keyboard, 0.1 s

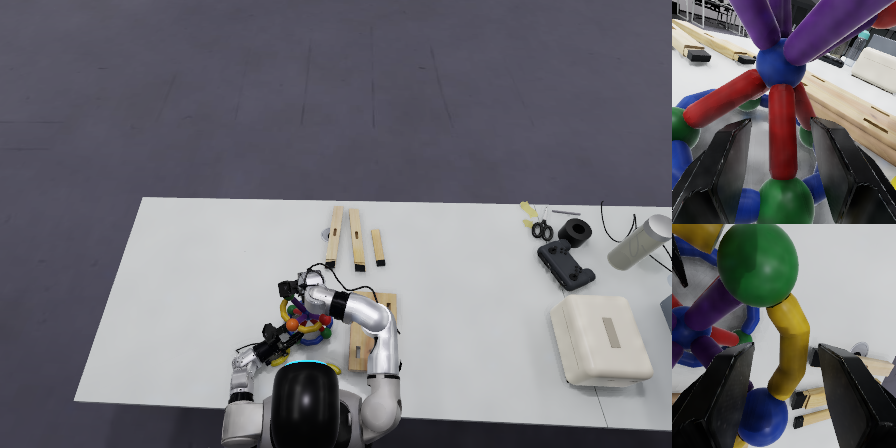R -89 1039 456, -21 92 33, -19 -37 91, 37. L -104 1133 374, 81 1 58, 55 -33 -77, 36. Camera 1184, 0 84 54, 100 0 0

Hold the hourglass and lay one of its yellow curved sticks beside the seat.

R> f2 w1 x1 L> d2 w2 x1
